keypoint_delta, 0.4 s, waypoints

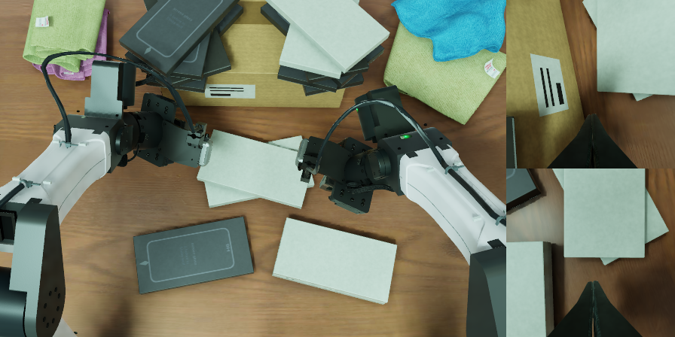R 119 832 278, -42 90 12, 28 0 96, 0. L -107 817 374, 55 74 38, -25 58 -77, 0. Camera 904, 0 94 35, 100 0 0

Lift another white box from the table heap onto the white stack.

R498501500498500501499500501 L498516498503500493502502494
